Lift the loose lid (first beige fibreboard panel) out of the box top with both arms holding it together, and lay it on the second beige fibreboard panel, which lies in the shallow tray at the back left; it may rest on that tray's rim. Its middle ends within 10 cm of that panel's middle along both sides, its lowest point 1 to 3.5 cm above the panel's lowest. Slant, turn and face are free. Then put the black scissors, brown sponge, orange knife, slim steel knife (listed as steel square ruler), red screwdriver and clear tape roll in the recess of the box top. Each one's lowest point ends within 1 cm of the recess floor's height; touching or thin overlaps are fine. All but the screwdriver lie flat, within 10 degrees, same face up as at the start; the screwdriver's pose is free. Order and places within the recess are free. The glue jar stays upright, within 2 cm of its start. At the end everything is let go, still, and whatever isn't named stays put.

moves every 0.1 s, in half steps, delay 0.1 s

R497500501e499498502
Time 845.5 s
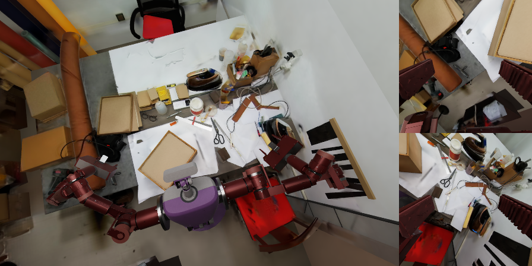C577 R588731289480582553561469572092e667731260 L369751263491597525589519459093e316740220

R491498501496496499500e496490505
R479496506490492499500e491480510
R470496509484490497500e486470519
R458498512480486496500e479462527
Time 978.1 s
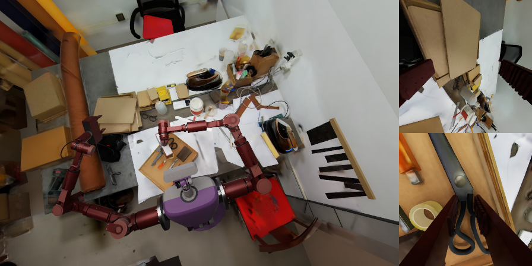C577 R435810288482598491451499587022e537729317 L328792334497576565501435576092e309762201

R500506500e501516504
R500504500500500500514e501514504
R501502498500500500514
R500500500500500500508
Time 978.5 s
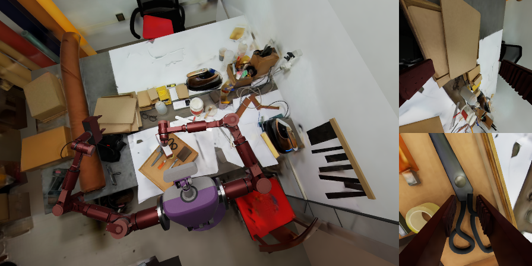C577 R435811288482598490451499587032e537731317 L328792334497576565501435576092e309762201

hold
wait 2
R500488500
R500476500
R500472500500500500509
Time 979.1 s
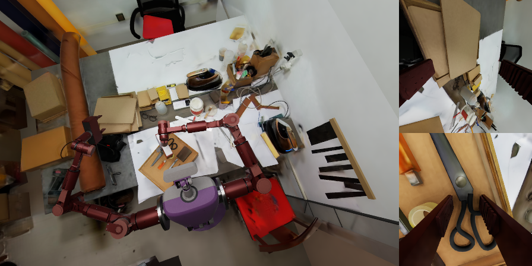C577 R435809288482598491451499587036e537730317 L328792334497576565501435576092e309762201

R500472500500500500509
R500472500
R500482500
R500494500
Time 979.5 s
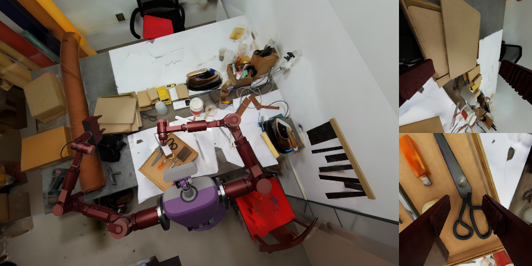C577 R435804288482598491451499587044e537727316 L328792334497576565501435576092e309762201

hold
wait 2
R513498512503500499500e512490502
R549490545508496496500e542464507
R598480581513494493500e585430510
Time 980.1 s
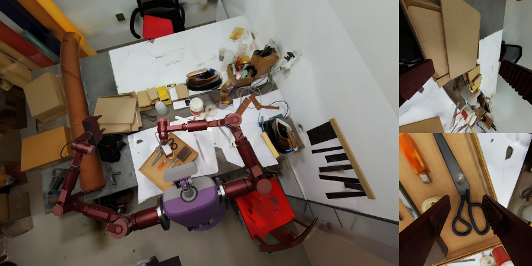C577 R438803290483598492450498587044e541724316 L328792334497576565501435576092e309762201

R647468605516496490500e625402502
R690452614516498488500e660384483
R718444600512500489500e683380459
R730440575502506492500e701394433
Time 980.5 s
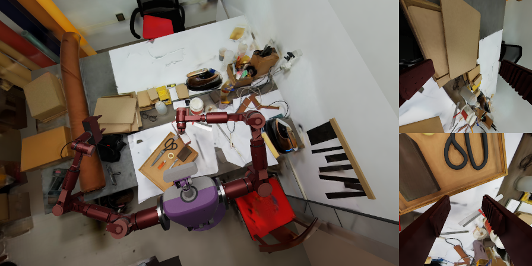C577 R472796311491600501446494584045e568705314 L328792334497576565501435576092e309762201

R726442534496508499500e706416412
R699454494492508506500e693446399
R668466467488508513500e677472396
R623478455487506515500e643496407
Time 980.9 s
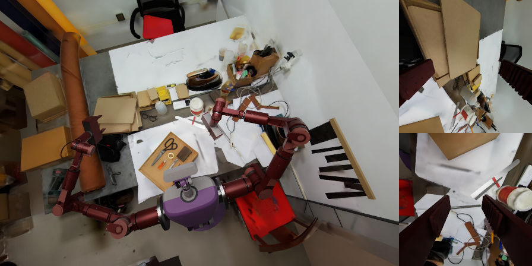C577 R517786315491600498449497586045e608689297 L328792334497576565501435576092e309762201

R580488454487504515500e602508429
R544492468493502510500e562510457
R514496488e524506483
hold
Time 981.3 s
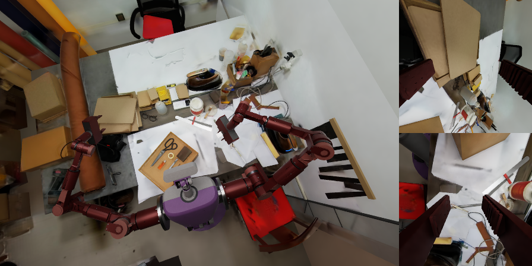C577 R532783308482598491451499587045e628689284 L328792334497576565501435576092e309762201

hold
hold
hold
hold
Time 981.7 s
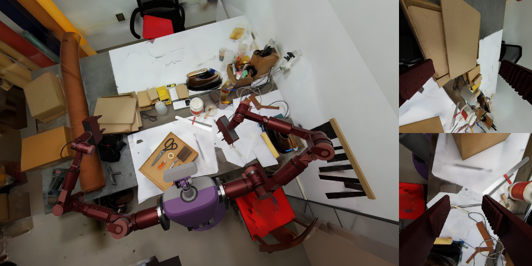C577 R532783308482598491451499587045e629689284 L328792334497576565501435576092e309762201

hold
hold
hold
hold
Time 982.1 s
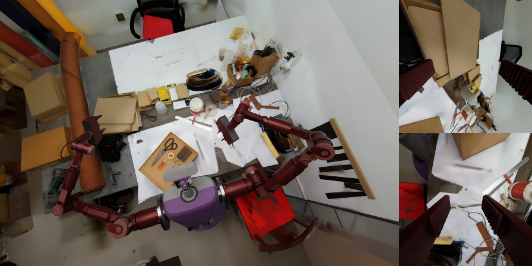C577 R532783308482598491451499587045e629689284 L328792334497576565501435576092e309762201

hold
hold
hold
hold
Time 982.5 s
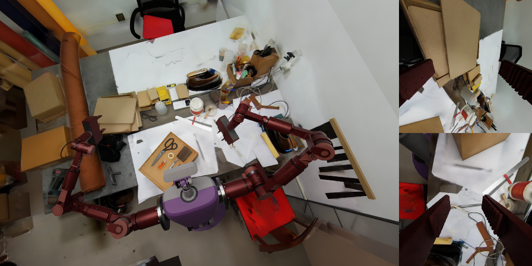C577 R532783308482598491451499587045e629689284 L328792334497576565501435576092e309762201

done
